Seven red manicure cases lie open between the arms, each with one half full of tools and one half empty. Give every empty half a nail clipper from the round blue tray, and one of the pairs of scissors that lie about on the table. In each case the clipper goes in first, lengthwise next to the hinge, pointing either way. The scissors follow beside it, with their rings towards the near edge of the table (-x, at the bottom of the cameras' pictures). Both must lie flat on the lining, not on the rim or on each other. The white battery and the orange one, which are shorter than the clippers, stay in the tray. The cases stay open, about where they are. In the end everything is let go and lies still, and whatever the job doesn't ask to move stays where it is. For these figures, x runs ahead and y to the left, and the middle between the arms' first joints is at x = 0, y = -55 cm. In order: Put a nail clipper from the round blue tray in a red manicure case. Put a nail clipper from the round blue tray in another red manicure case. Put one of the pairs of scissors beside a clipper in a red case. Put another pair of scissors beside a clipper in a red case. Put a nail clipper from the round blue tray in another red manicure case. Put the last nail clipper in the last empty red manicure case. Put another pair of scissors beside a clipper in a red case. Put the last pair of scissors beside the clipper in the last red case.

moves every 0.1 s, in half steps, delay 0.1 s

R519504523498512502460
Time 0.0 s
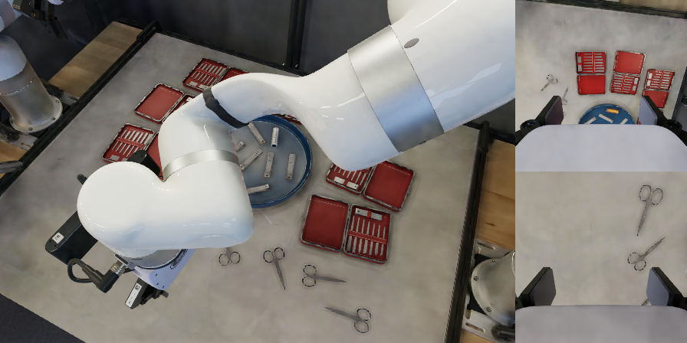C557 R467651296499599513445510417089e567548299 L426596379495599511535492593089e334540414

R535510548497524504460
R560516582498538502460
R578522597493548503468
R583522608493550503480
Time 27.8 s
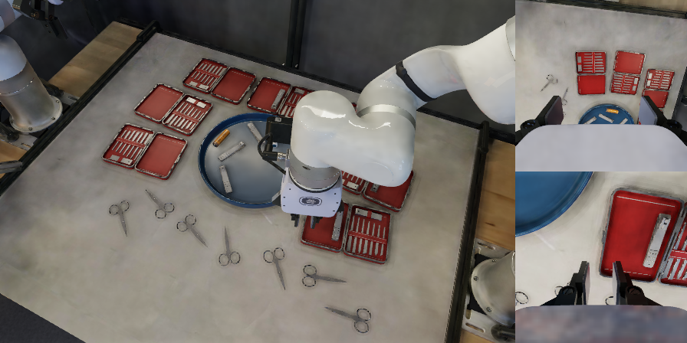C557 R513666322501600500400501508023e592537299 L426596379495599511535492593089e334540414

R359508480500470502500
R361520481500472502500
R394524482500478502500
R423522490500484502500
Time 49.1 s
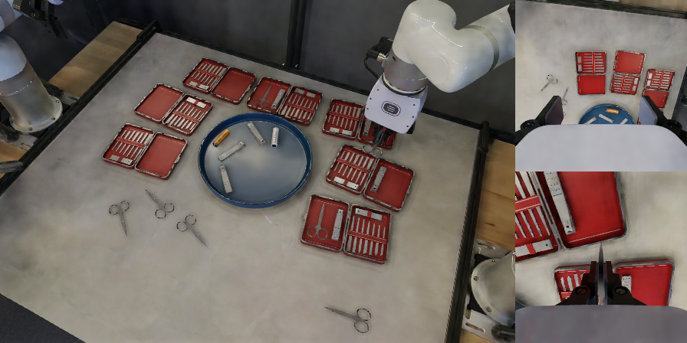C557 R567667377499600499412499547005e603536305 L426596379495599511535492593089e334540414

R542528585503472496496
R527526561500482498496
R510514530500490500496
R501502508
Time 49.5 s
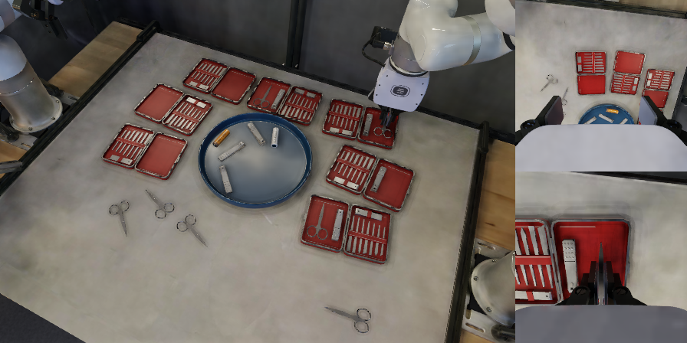C557 R573672390500600500406500533005e592539313 L426596379495599511535492593089e334540414

hold
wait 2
R498512502
R498524502
R500524498
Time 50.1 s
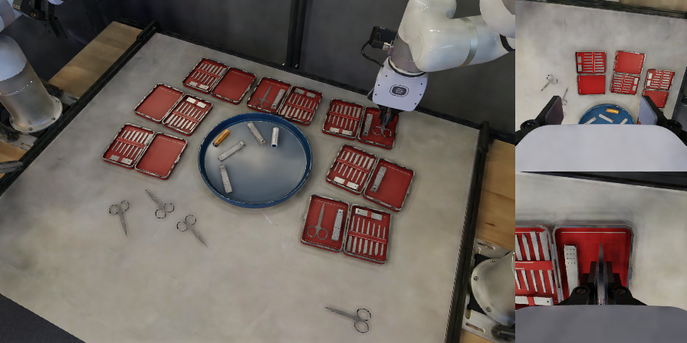C557 R573674391499600500405499533005e590540314 L426596379495599511535492593089e334540414

R500516498
R500510500
R502506500
R500504500500500500514
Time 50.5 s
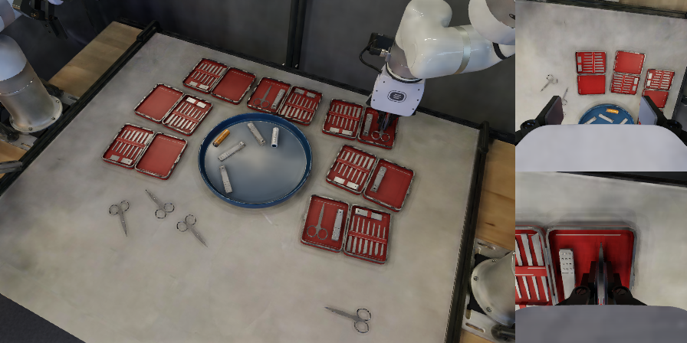C557 R573676391500600500405500532005e588541316 L426596379495599511535492593089e334540414

R500502500500500500510
R500500500500500500506
hold
hold
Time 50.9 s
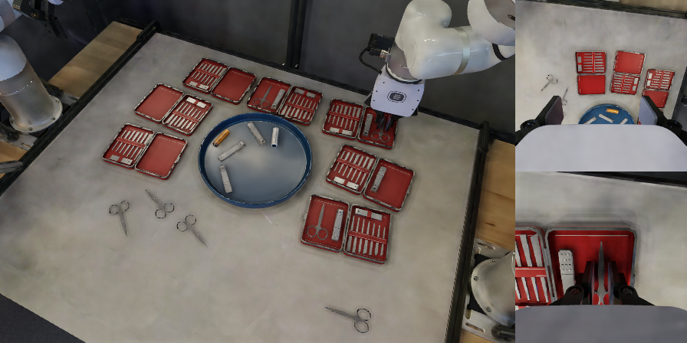C557 R573677391500600500405500532014e589541315 L426596379495599511535492593089e334540414

hold
R500480500
R500458500
R488452474500488500508
R478454444500476500508
R464470405500462502506
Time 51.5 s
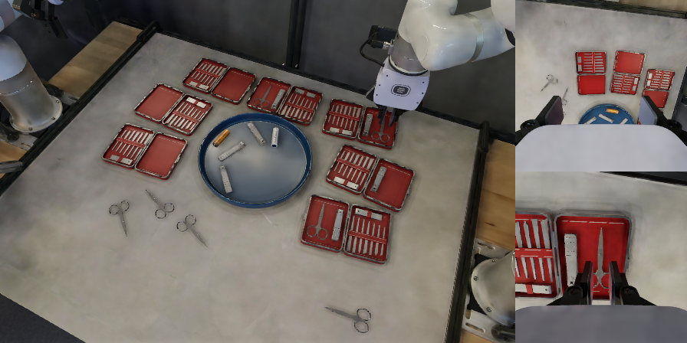C557 R571667385501600500403501523020e598537308 L426596379495599511535492593089e334540414

R458482380500452502500
R454496365498450502500
R454500367498450502500
R456502368498450500500
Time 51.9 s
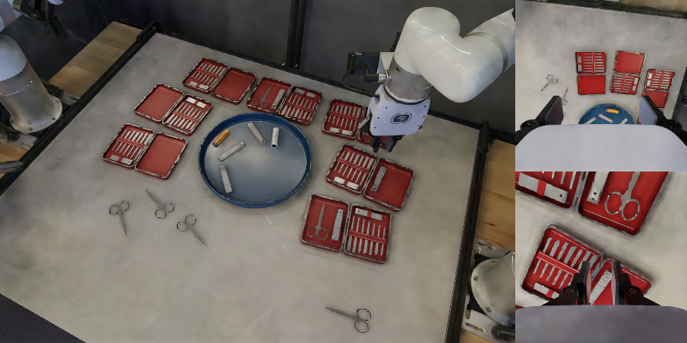C557 R562665359500600500401500487022e614535299 L426596379495599511535492593089e334540414

R455502370500448500500
R455502370500448500500
R457500370500448500500
R457500372500448500500
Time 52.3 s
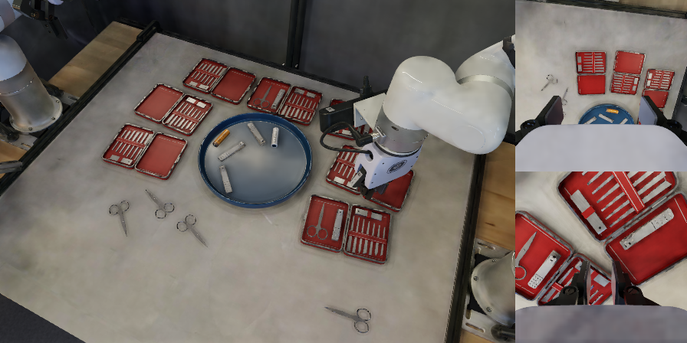C557 R552665332500600500413500451022e623535294 L426596379495599511535492593089e334540414

R457502374500448500500
R459502374500448500500
R459500374500448500500
R457500374500448500500
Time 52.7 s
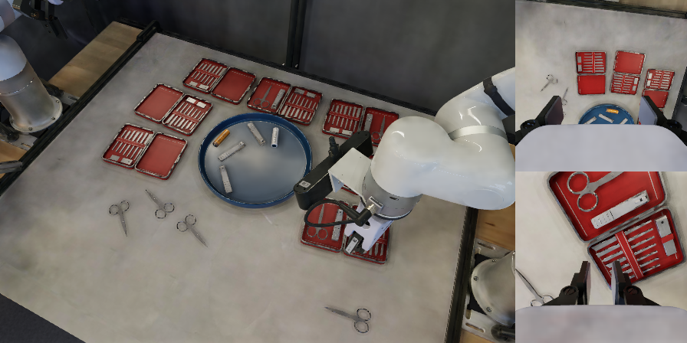C557 R543665305500600500438500422022e623536295 L426596379495599511535492593089e334540414

R457500374500448500500
R466506404502460500500
R476514434502472500500
R491510468500486498500
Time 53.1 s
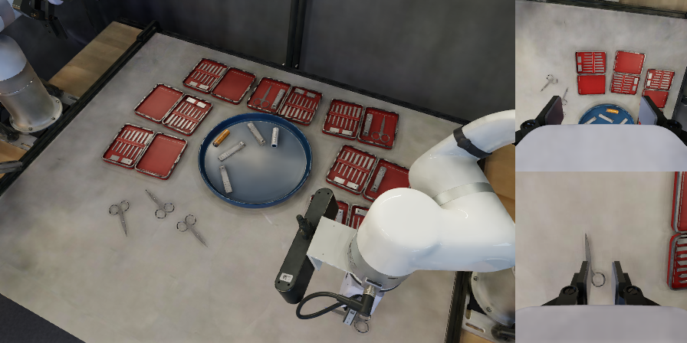C557 R536667284500600500464500407022e616534295 L426596379495599511535492593089e334540414

R499502492
hold
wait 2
R498512500
R498524500
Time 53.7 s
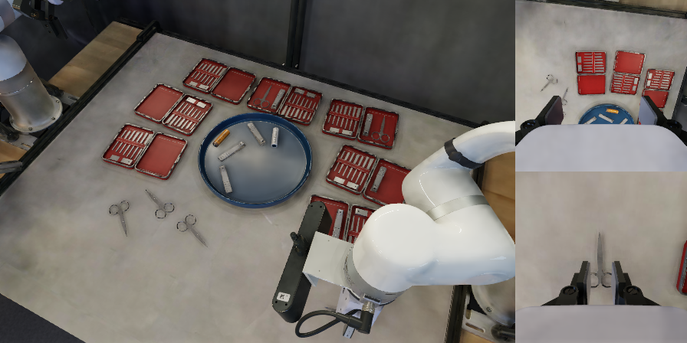C557 R535668283500600500465500406022e611534294 L426596379495599511535492593089e334540414

R504536501
R504544501
R506538501
R508528501
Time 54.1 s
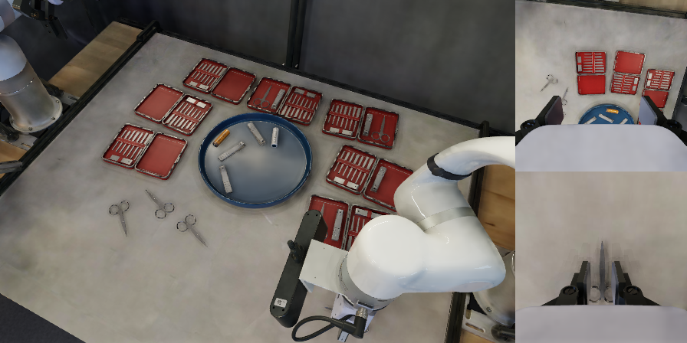C557 R535675283500600500465500406022e604534293 L426596379495599511535492593089e334540414

R504514501
R504508501
R500504500500500500493
R500504500500500500493
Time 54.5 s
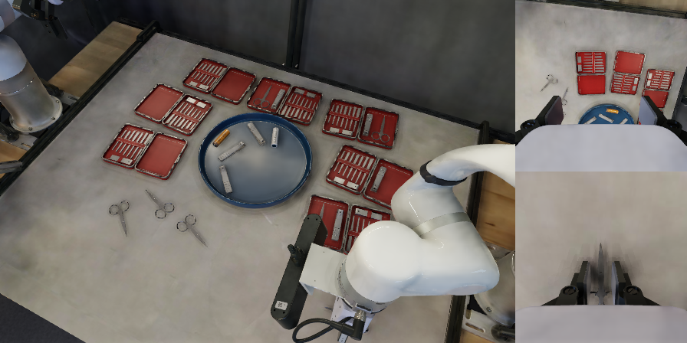C557 R535677283500600500465500406020e601535292 L426596379495599511535492593089e334540414

R500502500500500500495
hold
hold
hold
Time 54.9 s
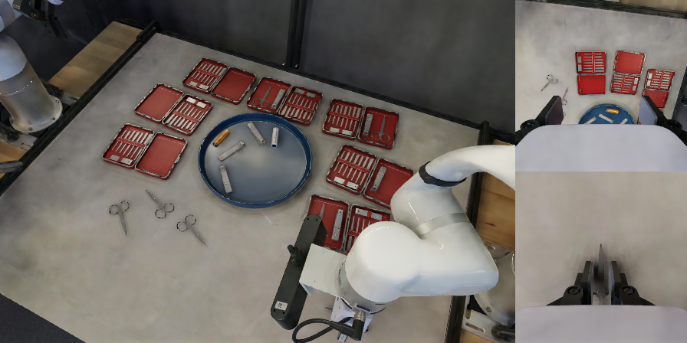C557 R535678283500600500465500406015e601535292 L426596379495599511535492593089e334540414

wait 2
R502502500500500500485
R500502500500500500485
R500500500500500500493
hold
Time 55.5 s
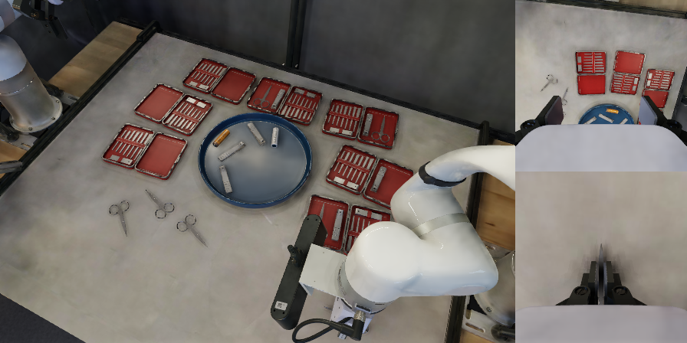C557 R535678283500600500465500406005e602535292 L426596379495599511535492593089e334540414

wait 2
R500480500
R500458500
R507450523499518504496
R521454548499536504496
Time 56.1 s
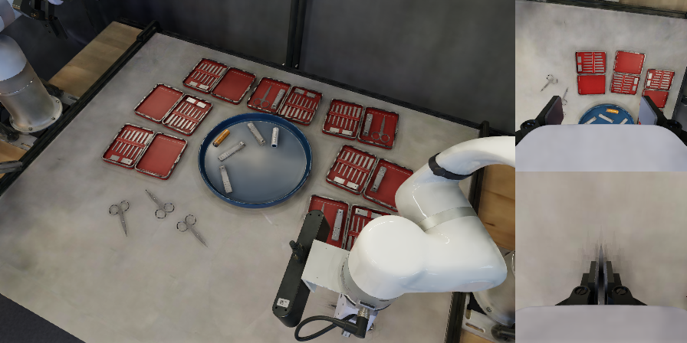C557 R536671285500600500460500408005e611535294 L426596379495599511535492593089e334540414

R540464579500556502496
R550472597500570502496
R555486602500572500496
R555496602500574502496
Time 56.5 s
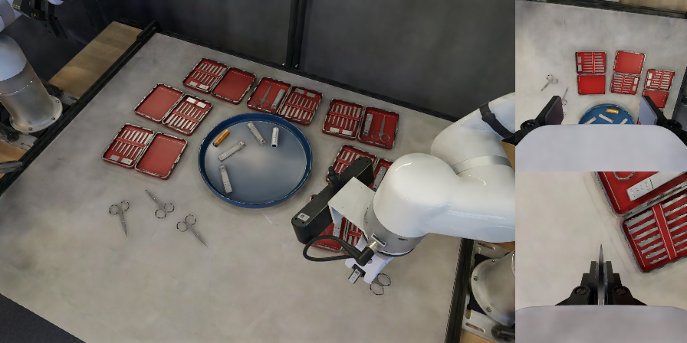C557 R547665305500600501421501438005e627536293 L426596379495599511535492593089e334540414

R557500602500574502496
R557500602498574500496
R555500604500574500496
R555500604500574500496
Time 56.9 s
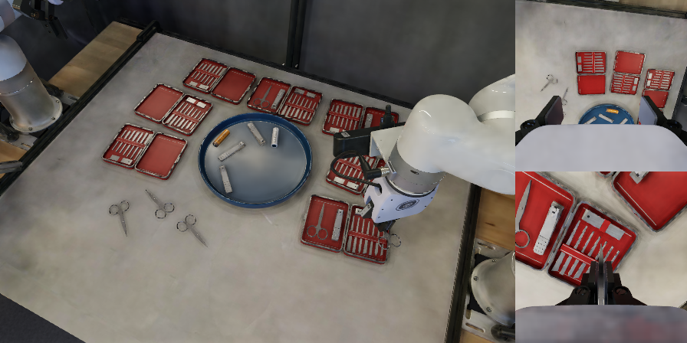C557 R559666327500600501400500491005e631537288 L426596379495599511535492593089e334540414

R557514602500574502496
R557526606500574502496
R547530578498556498496
R532526555500538498496
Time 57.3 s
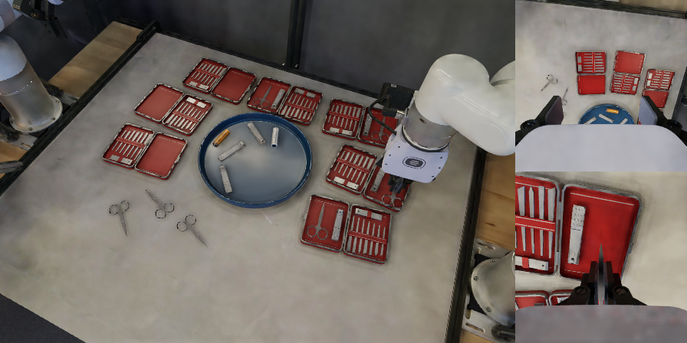C557 R569669345500600500407500537005e623535288 L426596379495599511535492593089e334540414

R516514527500518500496
R505504507
hold
hold
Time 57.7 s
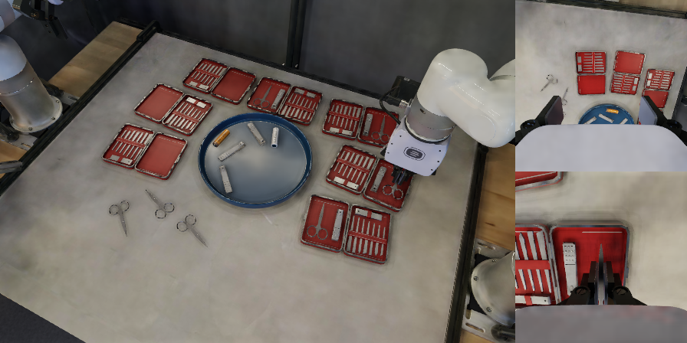C557 R572672350500600500412500548005e617534293 L426596379495599511535492593089e334540414

hold
R500510502
R500522502
R502524498
R503518496
R500510498
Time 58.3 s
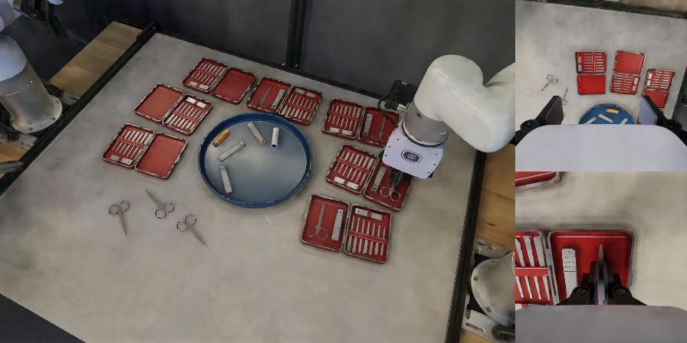C557 R572676351500600501412500548005e613534296 L426596379495599511535492593089e334540414

R500506498
R500504498500500500514
R500502498500500500510
R500502498500500500507
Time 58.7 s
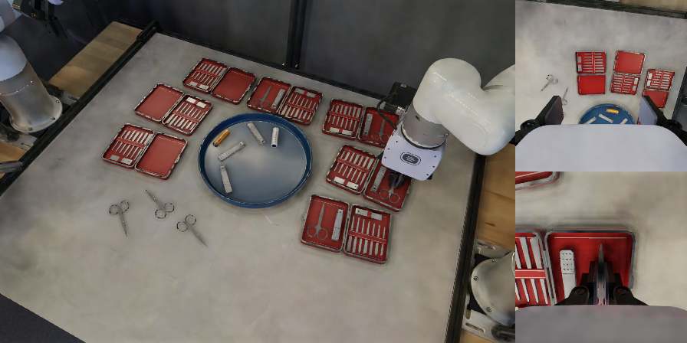C557 R572676351500600500412500548014e612534297 L426596379495599511535492593089e334540414

hold
hold
hold
hold
R500478500 L519522497500490498460
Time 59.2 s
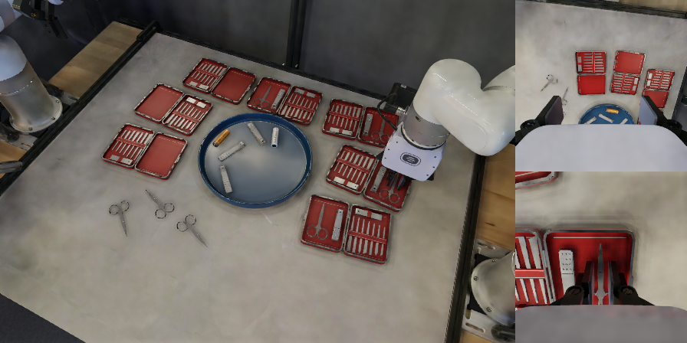C557 R572677350500600500412500548014e614534295 L426596379495599511535492593089e335540414

R500458500 L535544495498480498460
R492450513 L551574496498472500460
R491454519 L566590492498464498471
R492454525502500502540 L566600494500462500483
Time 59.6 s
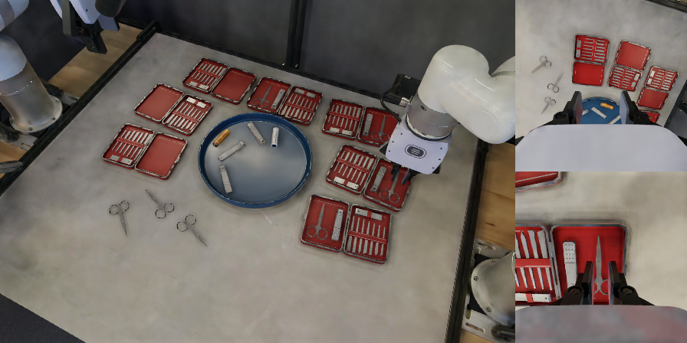C557 R572668351501600500412501548014e620535290 L439609377497600507513493599037e341537410

R492454529502500502540 L568600494500462498493
R489434533502500500540 L568600492498462500500
R489416531502500500540 L566600492498462500500
R485426530503500505533 L568600492498462500500
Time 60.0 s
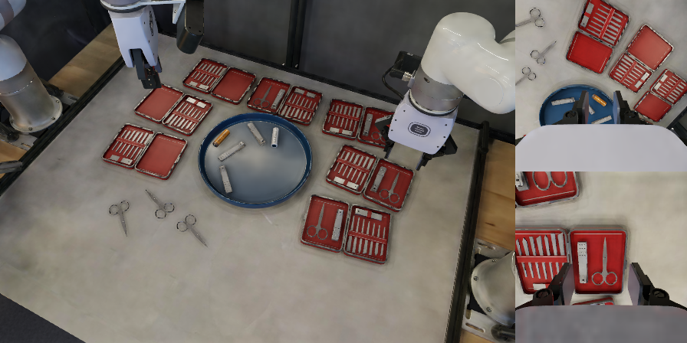C557 R571655356501600499412502548069e625536286 L455629375499600505482495598031e358534403

R490448523502502502520 L568598490498462500500
R496476512502502500507 L570598493498462500500
R495492505 L570598491498464502500
L570598491496462501500
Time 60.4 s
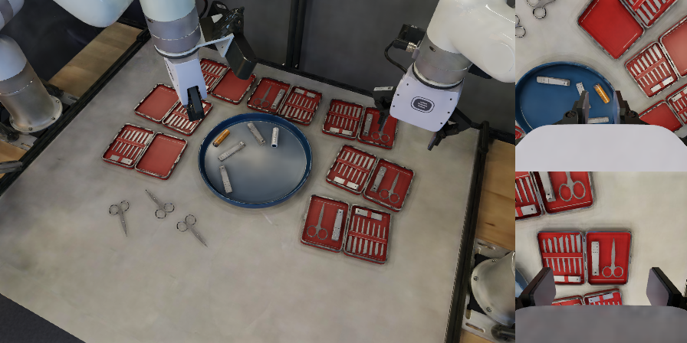C557 R570649359500600500413500549089e628537283 L470649373500600503454498589031e379535398

L572598493496462499500
L553578496498472500500
L535556497498480502500
L519524497500490500500
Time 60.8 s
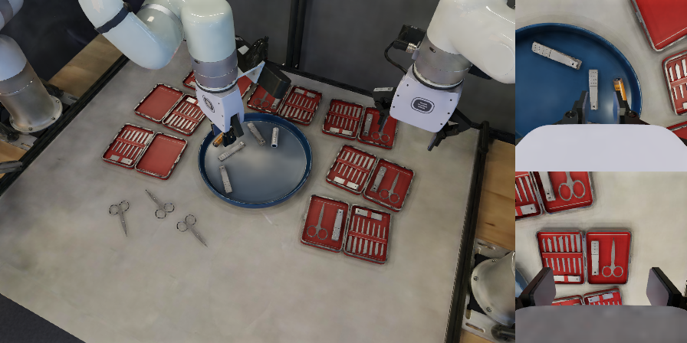C557 R570649359500600500413500548089e628537283 L482665371500600500435500576031e396541394

L506508501
hold
hold
hold
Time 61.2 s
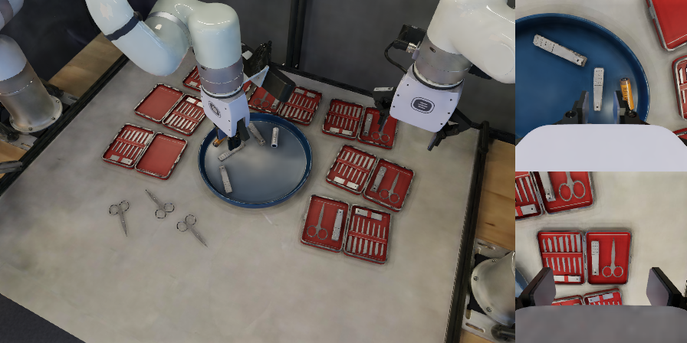C557 R570649359500600500413500549089e628537283 L483666371500600500434500575031e399543393

L503522496
L505546495
L498542498
L498526502
L502512500
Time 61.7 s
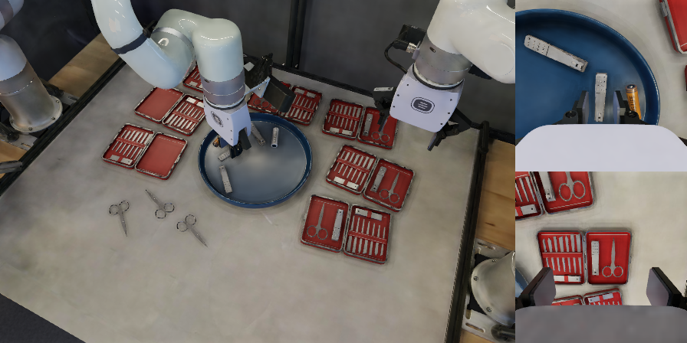C557 R570649359500600500413500549089e628537283 L484673370501600500434500575031e402544392

L500508500
hold
hold
hold
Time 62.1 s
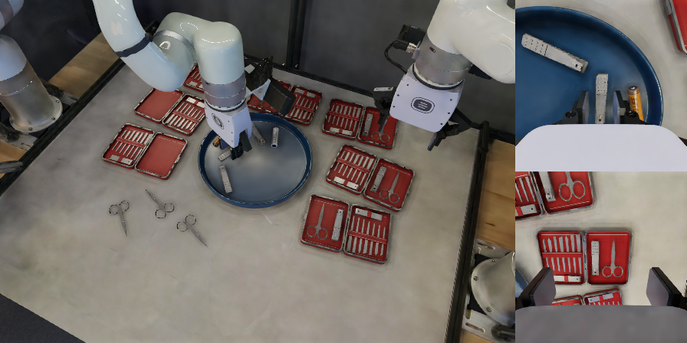C557 R570649359500600500413500549089e628537283 L484674370501600500434500575031e403545392

hold
L500502502
L498502502
L498504500
L500504500
L500504500
L500504500
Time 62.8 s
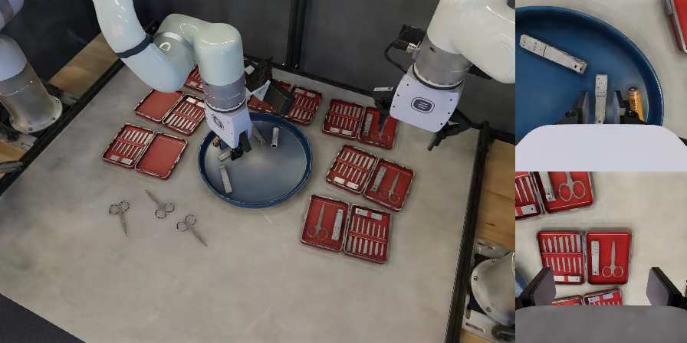C557 R570649359500600500413500549089e628537283 L484674370500600500434500575031e403545392

L500504502
L500504502
L500504500
L498506500
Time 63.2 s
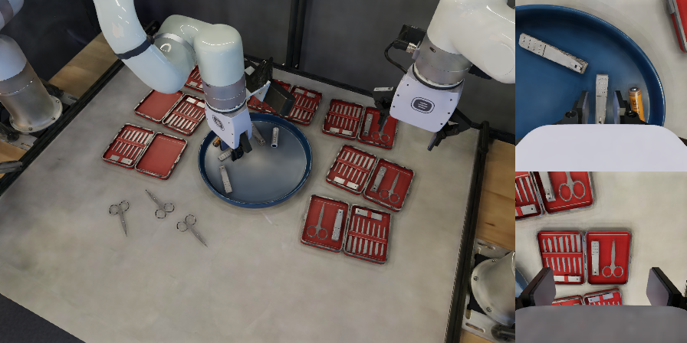C557 R570649359500600500413500549089e628537283 L484675370501600500434500575031e404545392

L500500500
L500500500
hold
hold
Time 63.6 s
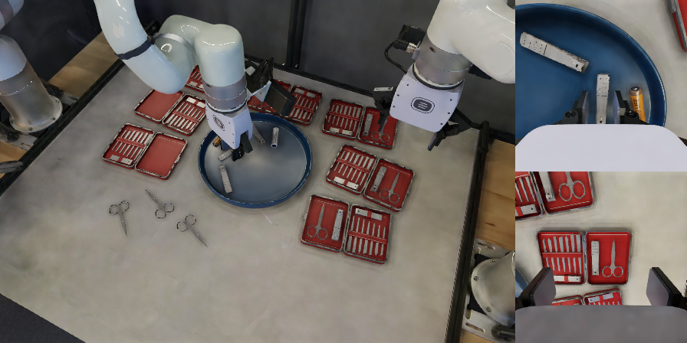C557 R570649359500600500413500549089e628537283 L484675370501600500434500575031e404546392

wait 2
L496500501
L494498501
L496498501500500500470
L498500500498500500470
L500500500498500500482
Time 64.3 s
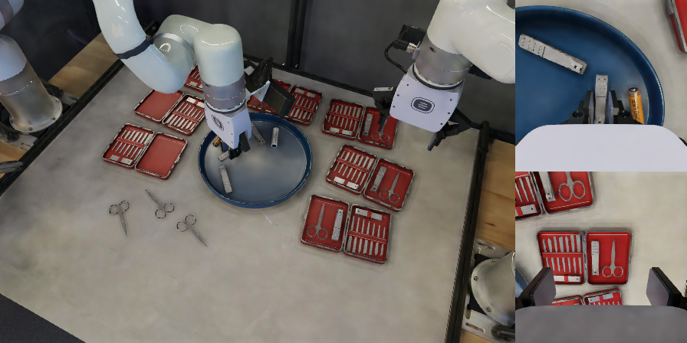C557 R570649359500600500413500549089e628537283 L484675370501600500434500576016e403545392

L500500502500500500488
L500500500500500500488
L500500500500500500488
L500478500
L500458500
L483450520500494498490
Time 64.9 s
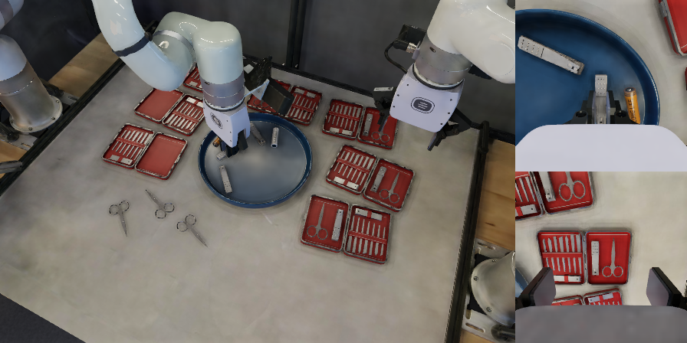C557 R570649359500600500413500549089e628537283 L483671371500600500434500575013e400543393

L461452541500488498490
L429474566500482500490
L410492583500476500490
L399500592500474502490
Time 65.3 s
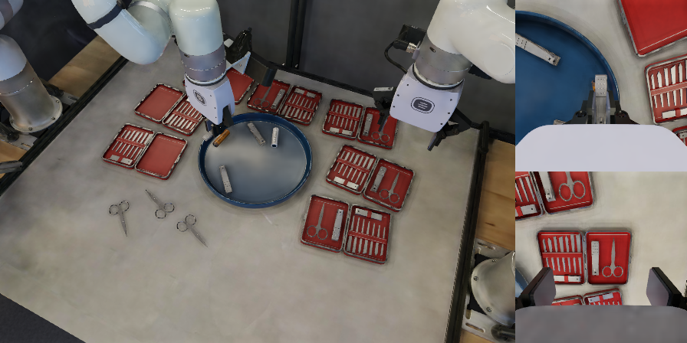C557 R570649359500600500413500549089e628537283 L470665383500600500425500567013e387537397

L401500590500474500490
L401512590500474500490
L399524590500476500490
L421528569500480500490
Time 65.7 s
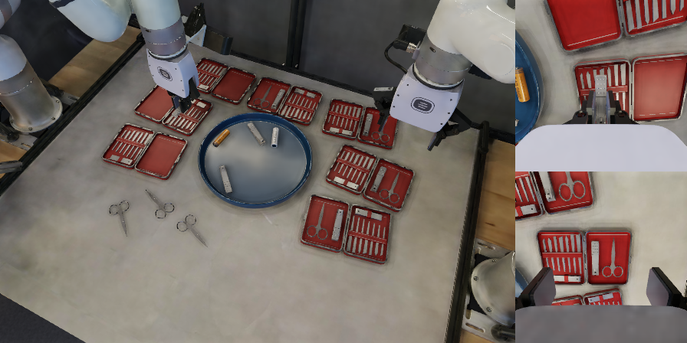C557 R570649359500600500413500549089e628537283 L450667402501600501414500552013e374534402

L442526546500486502490
L472514522500494502490
L493504507
hold
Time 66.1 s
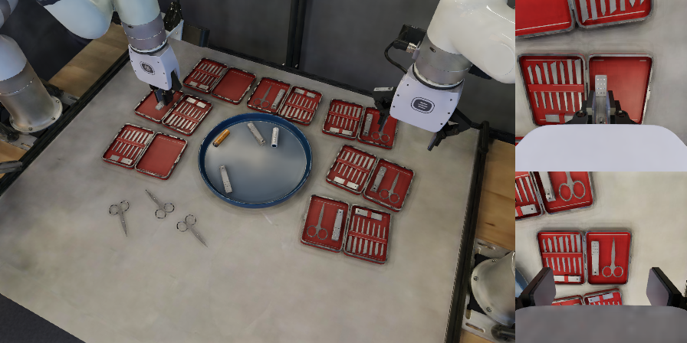C557 R570649359500600500413500549089e628537283 L442671408500600500411499546013e370533403

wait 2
L502510500
L502520502
L498518502
L498510500
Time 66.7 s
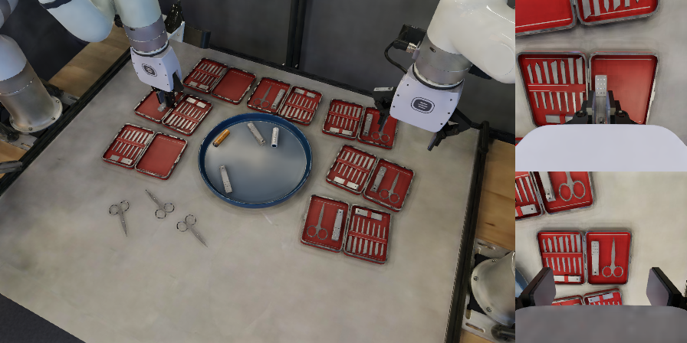C557 R570649359500600500413500549089e628537283 L443673408500600500411500546013e372533403

L500504500500500500514
L500502500500500500507
hold
hold
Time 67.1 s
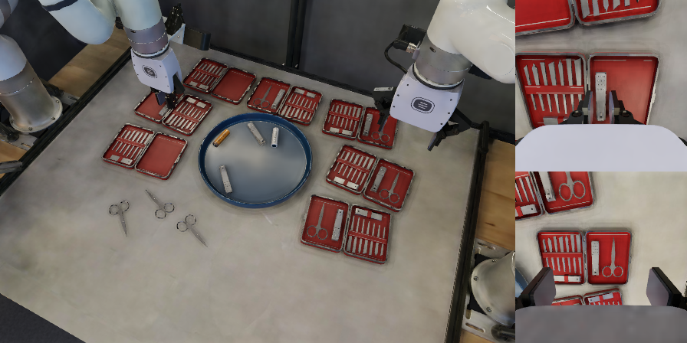C557 R570649359500600500413500549089e628537283 L443674408500600500411500546020e373534403

hold
hold
L500480500
L500458500
L530452490501488496508
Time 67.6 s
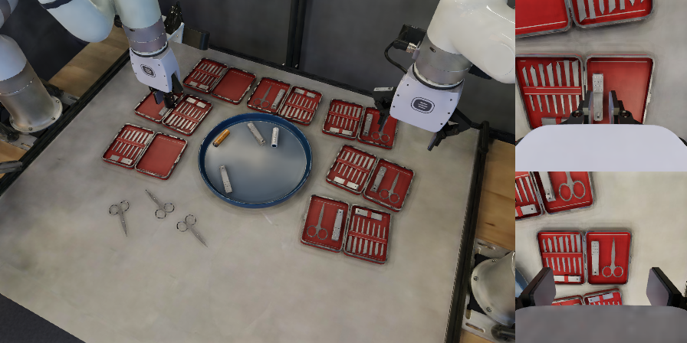C557 R570649359500600500413500549089e628537283 L442670408499600500411499546020e372533403

L556458478501476496508
L582476464500466498505
L602492457500456498500
L606500454500456500500
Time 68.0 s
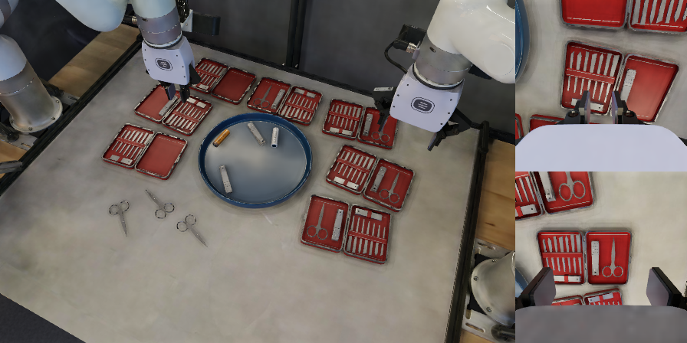C557 R570649359500600500413500549089e628537283 L457665402500600500402500519027e376534402

L606502454500454500500
L607500452500454498500
L607500452500454500500
L606500454500454500500
